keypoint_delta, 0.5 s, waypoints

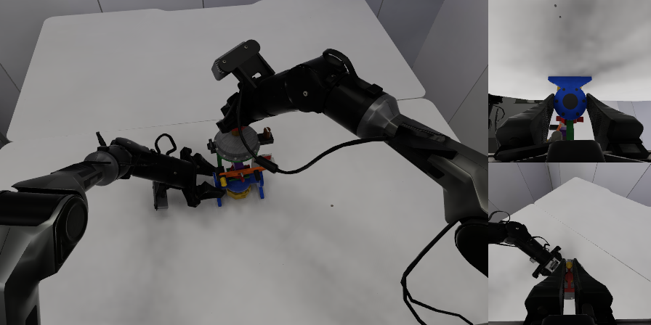R -24 433 449, -54 68 49, 67 -1 75, 9. L -64 644 429, 75 63 17, -22 0 98, 52. Camera 688, 0 80 60, 100 0 0

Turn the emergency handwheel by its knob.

R497500485505498508492499494 L500500500509500460491500541
